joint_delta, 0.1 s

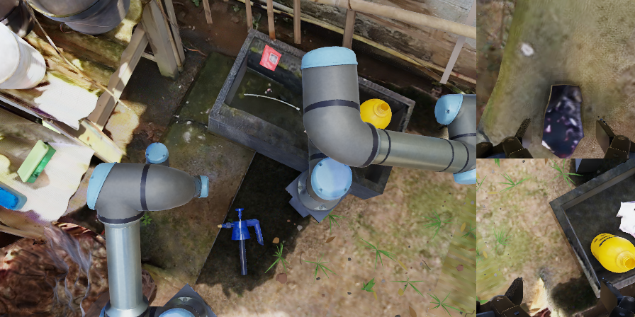R joints -44 -101 123 -114 -90 -38, -170 -673 469, 0 0 -100, 100 -9 0, 88. L joints 44 -32 111 -159 -85 -178, 447 70 30, -6 19 -98, -74 -67 -8, 75. Camera 23 51 1727, 17 -16 -97, -69 -72 0

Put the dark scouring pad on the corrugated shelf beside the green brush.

L499504503488503498460
